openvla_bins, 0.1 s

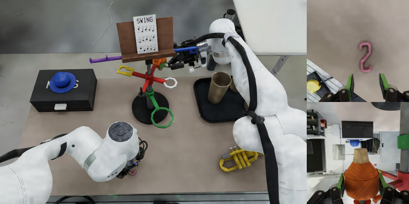R 27 -189 1038, -95 29 11, 19 83 -52, 65. L -87 270 925, 1 54 84, 70 -60 38, 52. Camera 982, -1 -54 -84

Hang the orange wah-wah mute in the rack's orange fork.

128 129 127 128 128 128 73 128 128 128 128 128 128 152
